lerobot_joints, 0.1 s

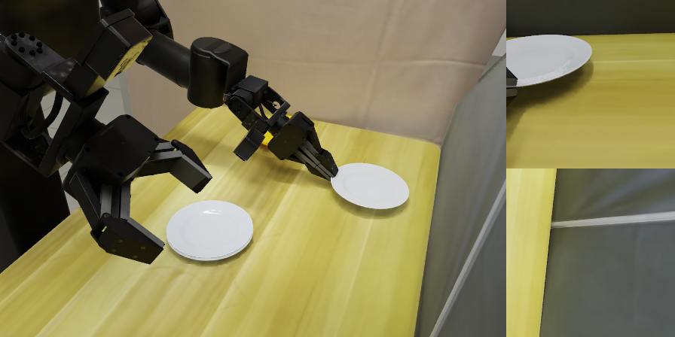R joints 21 -10 -11 -161 -19 81 -2, 360 -242 233, 81 7 -58, 11 -99 4, 107. L joints 23 17 -14 -112 -80 17 -26, 392 204 34, 82 -3 -58, -58 2 -82, 2. Camera 543 -541 524, -32 77 -55, 92 38 0
{"right_j1.pos": 21.1, "right_j2.pos": -9.7, "right_j3.pos": -10.5, "right_j4.pos": -161.2, "right_j5.pos": -18.6, "right_j6.pos": 80.8, "right_j7.pos": -2.3, "right_grip.pos": 100, "left_j1.pos": 22.8, "left_j2.pos": 16.6, "left_j3.pos": -14.0, "left_j4.pos": -111.6, "left_j5.pos": -80.1, "left_j6.pos": 16.6, "left_j7.pos": -26.0, "left_grip.pos": 2}

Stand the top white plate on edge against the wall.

{"right_j1.pos": 21.1, "right_j2.pos": -9.7, "right_j3.pos": -10.5, "right_j4.pos": -161.2, "right_j5.pos": -18.6, "right_j6.pos": 80.8, "right_j7.pos": -2.3, "right_grip.pos": 100, "left_j1.pos": 18.2, "left_j2.pos": 15.4, "left_j3.pos": -14.0, "left_j4.pos": -106.5, "left_j5.pos": -79.6, "left_j6.pos": 16.8, "left_j7.pos": -25.7, "left_grip.pos": 0}
